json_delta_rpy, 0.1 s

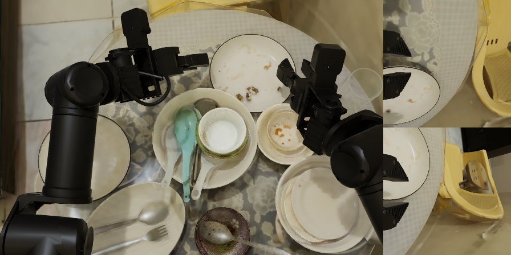R 655 -150 83, 75 14 -64, 11 -99 -8, 36. L 642 68 71, 47 -47 -74, 6 -83 56, 27. Camera 203 25 954, 30 4 -95, 13 -99 0

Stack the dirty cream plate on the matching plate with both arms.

{"right": {"position": {"x": 0.0, "y": -1.5, "z": -1.5}, "grip": 0.34}, "left": {"position": {"x": -0.1, "y": -0.7, "z": -1.7}, "rotation": {"roll": 0.1, "pitch": 0.2, "yaw": 0.1}, "grip": 0.24}}
